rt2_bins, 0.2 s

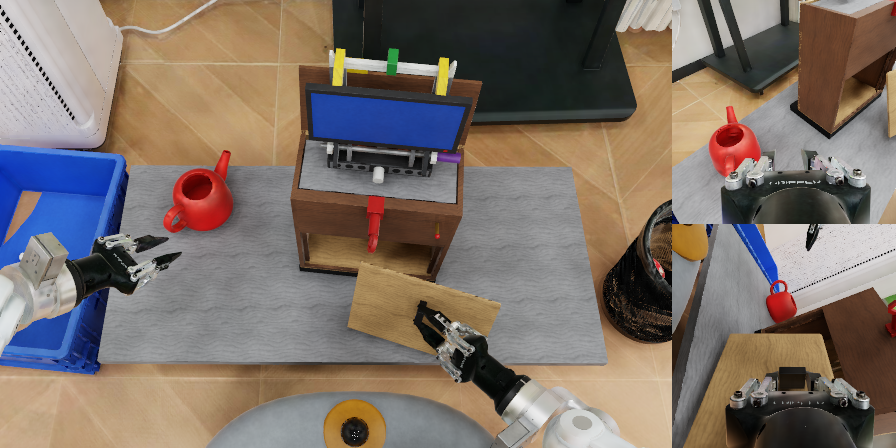R 362 -109 295, 71 66 -23, 40 -12 91, 32. L 452 285 370, 55 -53 -64, -72 -69 -4, 32. Camera 84 27 1233, 43 0 -90, 0 -100 0

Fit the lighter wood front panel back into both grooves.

0 138 150 129 124 109 140 255 127 109 139 127 130 126 177
